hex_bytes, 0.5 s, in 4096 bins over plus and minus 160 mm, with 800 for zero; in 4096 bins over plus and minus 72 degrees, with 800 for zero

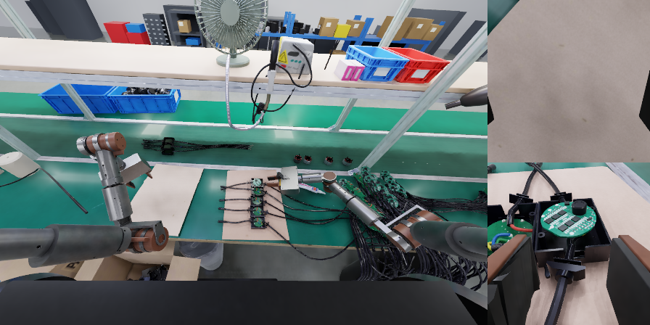R 164 677 485, -91 38 16, 17 0 99, 33. L -448 595 420, 0 97 26, 79 -16 59, 72. Base. Head 0 49. Camera 720, 3 74 67, 100 -4 0

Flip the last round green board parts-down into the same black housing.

7987CB90980588480A8C5800800800800800800000800800800800800
